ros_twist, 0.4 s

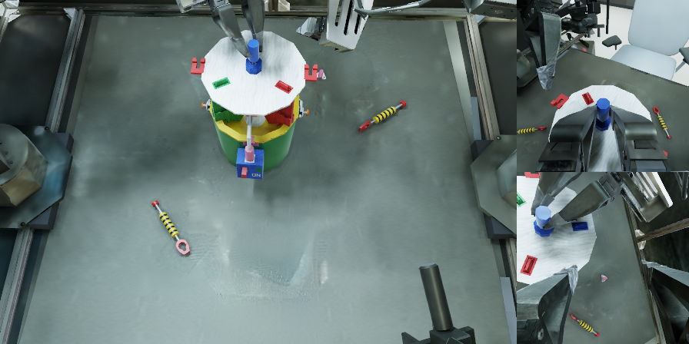R 139 -49 319, 44 51 -74, 90 -19 40, 63. L 99 29 278, -77 -39 -50, -46 89 1, 14. Camera -374 3 836, 44 2 -90, 3 -100 -1

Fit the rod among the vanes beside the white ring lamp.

right_twist: {linear: {x: 0.000, y: 0.000, z: 0.000}, angular: {x: 0.00, y: 0.00, z: 0.00}}
right_gripper: {position: 0.063}
left_twist: {linear: {x: 0.000, y: 0.001, z: -0.016}, angular: {x: 0.00, y: 0.00, z: 0.00}}
left_gripper: {position: 0.000}
